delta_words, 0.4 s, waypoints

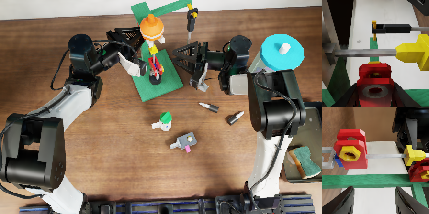R 37 715 446, -99 -1 12, 1 -100 1, 43. L -63 626 464, 78 3 63, -1 100 -3, 34. Camera 890, -1 93 36, 100 1 0

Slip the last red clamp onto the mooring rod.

R near 1 tipaway 0 close 1 L right 5 up 8 near 5 tipaway 1 cw 2 close 34
